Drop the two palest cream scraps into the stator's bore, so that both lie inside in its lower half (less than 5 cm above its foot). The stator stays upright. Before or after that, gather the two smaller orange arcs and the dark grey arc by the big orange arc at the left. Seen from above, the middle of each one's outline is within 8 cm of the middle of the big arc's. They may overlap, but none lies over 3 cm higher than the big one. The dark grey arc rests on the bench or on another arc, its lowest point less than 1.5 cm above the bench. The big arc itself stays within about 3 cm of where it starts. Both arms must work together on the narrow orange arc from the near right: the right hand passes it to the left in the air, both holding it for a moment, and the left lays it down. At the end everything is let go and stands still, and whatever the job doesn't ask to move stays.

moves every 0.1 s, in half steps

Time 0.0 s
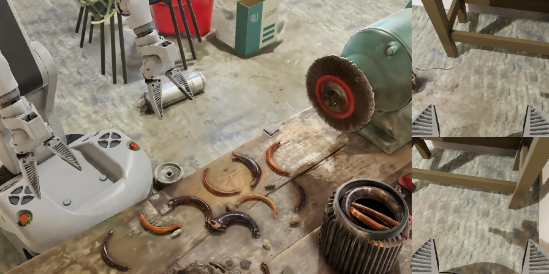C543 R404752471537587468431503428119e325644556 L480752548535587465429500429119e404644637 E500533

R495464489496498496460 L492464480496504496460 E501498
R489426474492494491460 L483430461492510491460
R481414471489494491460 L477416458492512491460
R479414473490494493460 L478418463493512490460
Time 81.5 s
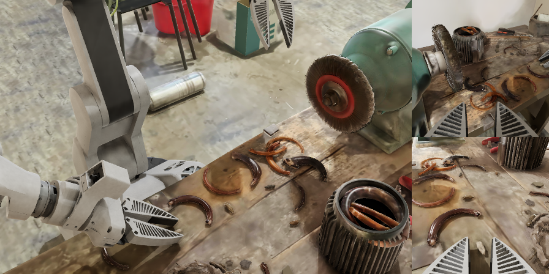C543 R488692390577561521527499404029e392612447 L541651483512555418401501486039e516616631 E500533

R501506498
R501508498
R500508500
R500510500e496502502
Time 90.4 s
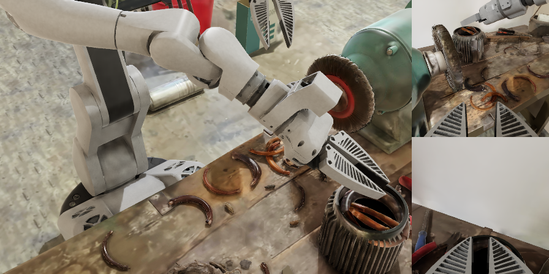C543 R571656385579546459454501411020e427610449 L541651483512555418401501486039e516616631 E500533

hold
R500496500
R500488500
R473464503500500500520
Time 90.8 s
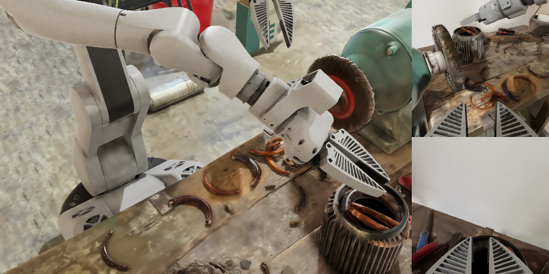C543 R571654386579546460454500411024e426610449 L541651483512555418401501486039e516616631 E500533

R447442501500502500520
R459462495500502500511
R481494496
R496504499
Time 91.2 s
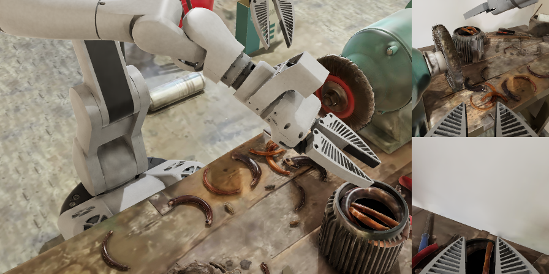C543 R565648385579546459454500411038e419609446 L541651483512555418401501486039e516616631 E500533

hold
hold
hold
hold
hold
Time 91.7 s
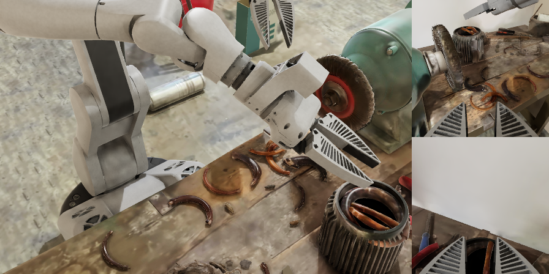C543 R565648386579546459454500411038e419609446 L541651483512555418401501486039e516616631 E500533

hold
R498502503e500502500
R497506518503496500500e494512505
R494512535507492497500e486524512
R485520548510490497500e476536520
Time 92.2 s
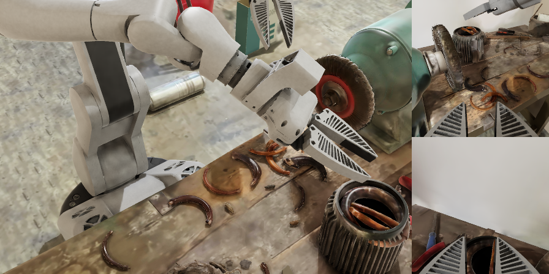C543 R564648390581546463456504410038e417612447 L541651483512555418401501486039e516616631 E500533

R473524557511490495500e466546527
R459526557511490495500e457554536
R441528551511492498500e448556541
R424532541508494499500e442556547
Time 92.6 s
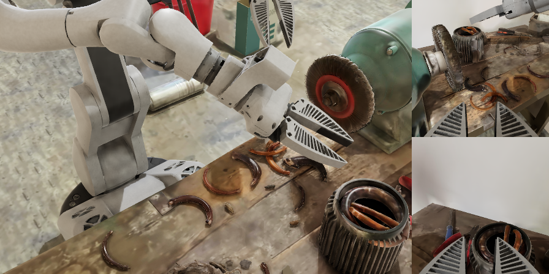C543 R555649398585544470461512409038e408621454 L541651483512555418401501486039e516616631 E500533

R407534529506496499500e431554551
R390540519e426550555
R375542509501500508500e425542557
R366546502499502512500e423534555
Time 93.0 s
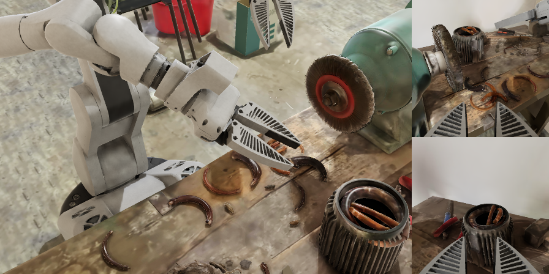C543 R533652398584545470461513409038e394630464 L541651483512555418401501486039e516616631 E500533

R362544499496504512500e420526556
R362542499496506516500e423518553
R368540501496506516500e430510548
R381534501494504515500e438506544
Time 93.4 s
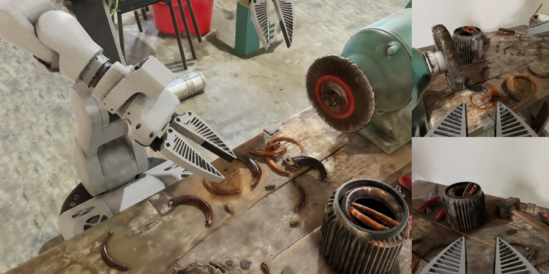C543 R506656395578551464456505411038e380633473 L541651483512555418401501486039e516616631 E500533

R400530505497502515500e449502537
R427522506498502513500e462498525
R455514504497502508500e477498515
R483508503e489500509
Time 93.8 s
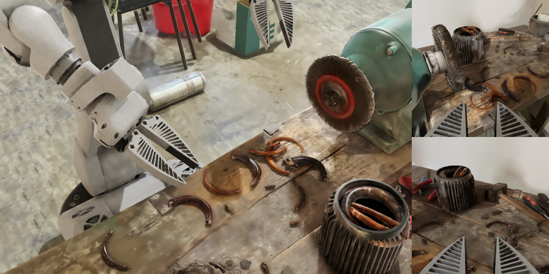C543 R492659395574555462454500411038e373633478 L541651483512555418401501486039e516616631 E500533

R496504502
hold
hold
R502496497
R502496497
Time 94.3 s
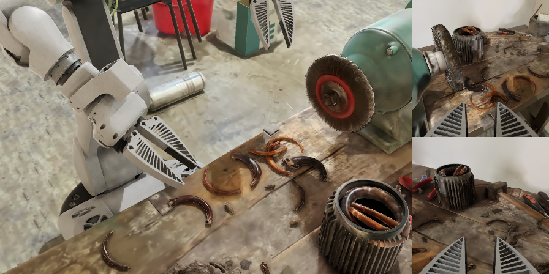C543 R492660395574555462454500411038e373633479 L541651483512555418401501486039e516616631 E500533

hold
hold
hold
hold
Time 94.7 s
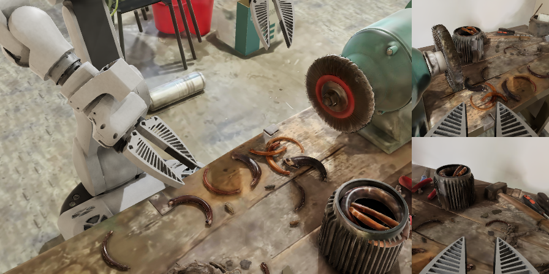C543 R492660395574555461454500411038e373633479 L541651483512555418401501486039e516616631 E500533

hold
hold
hold
hold
